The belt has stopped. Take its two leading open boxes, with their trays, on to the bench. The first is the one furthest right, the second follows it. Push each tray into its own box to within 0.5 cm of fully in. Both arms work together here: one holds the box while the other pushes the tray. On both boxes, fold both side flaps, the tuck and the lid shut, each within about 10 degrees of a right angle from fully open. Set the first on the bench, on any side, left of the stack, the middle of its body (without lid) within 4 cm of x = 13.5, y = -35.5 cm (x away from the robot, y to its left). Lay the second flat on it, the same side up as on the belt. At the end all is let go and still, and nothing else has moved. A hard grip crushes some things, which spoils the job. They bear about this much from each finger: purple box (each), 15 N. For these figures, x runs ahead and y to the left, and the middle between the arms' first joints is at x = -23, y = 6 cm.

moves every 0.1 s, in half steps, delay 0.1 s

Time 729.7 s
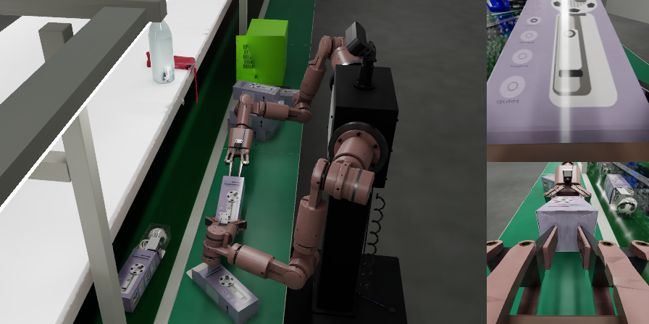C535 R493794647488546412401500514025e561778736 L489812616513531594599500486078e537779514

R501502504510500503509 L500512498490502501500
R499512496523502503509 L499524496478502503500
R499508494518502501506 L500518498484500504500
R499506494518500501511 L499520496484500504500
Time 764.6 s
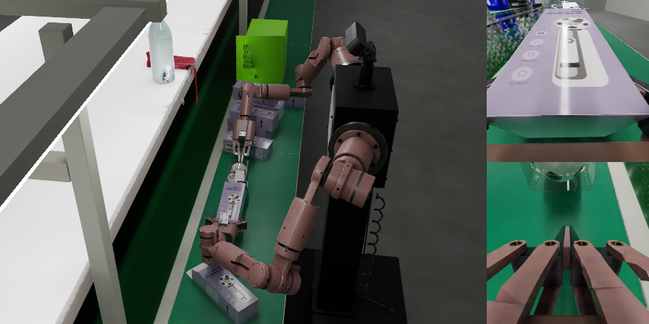C535 R497818692490571430401500515000e566769771 L489814616513532594599500486078e512758492

R498508488 L499524494476500503500
R498508486 L501526494472502504500
R498508486 L501524494472502504500
R498508486 L501524492475502506500
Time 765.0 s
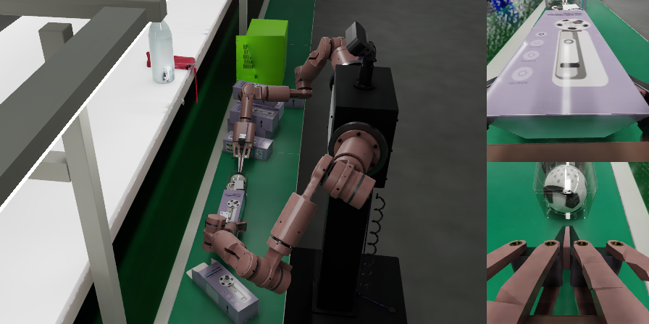C535 R497820689490571430401500514000e565770770 L488819616512548587599499487078e505749492

R498508486 L501526492475502506500e459448522
R498508486 L499520496482502504500e482482515
R498508486 L500512500494502503500
R497500480 L500508500
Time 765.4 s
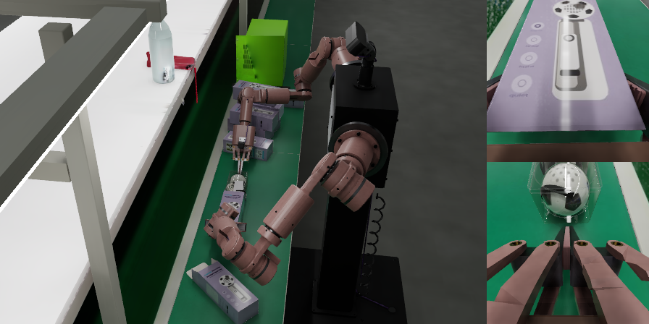C535 R497822686490571430401500514000e565771767 L488822615511560579599500487078e497740495

R496492474
R496490474
R496490474 Le517526492
R496490474 Le523532491
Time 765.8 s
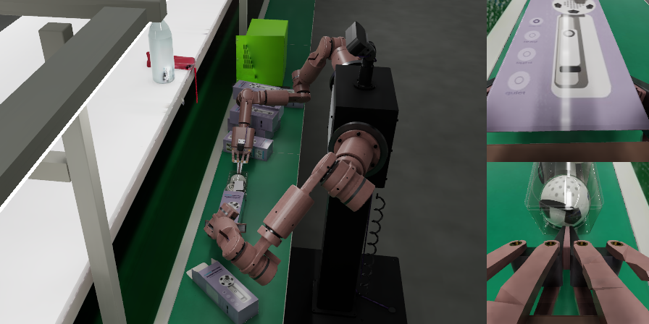C535 R496821682490571430401500514000e563772764 L488823615511561579599500487078e498741495

R496490474
R496490474
R498494484
R498490486502500500500 L500494500502500500500e533544489
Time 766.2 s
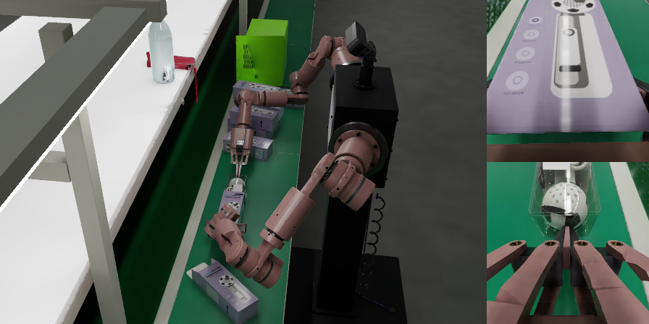C535 R495819677490571430401500514000e560772761 L488823615511561579599500486078e500744494

R498484482506500499500 L500488500506500499500e541550486
R497480480508500501500 L498488500508498499500
R497478480506500501500 L498488500506498499500
R498484486504498499500 L498492500504500499500
